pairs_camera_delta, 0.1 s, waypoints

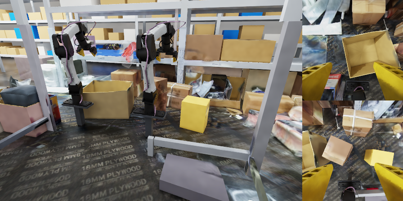R 112 -287 1177, 12 67 73, 96 12 -26, 94. L -500 -366 1329, 12 64 76, 97 9 -24, 94. Camera 665, 0 -92 -38

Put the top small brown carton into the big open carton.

R: position x=-9 y=+2 z=+11 rotation rx=-1.7 ry=-10.6 rz=-5.3 | L: position x=+26 y=+5 z=+7 rotation rx=-1.7 ry=+6.2 rz=+1.8
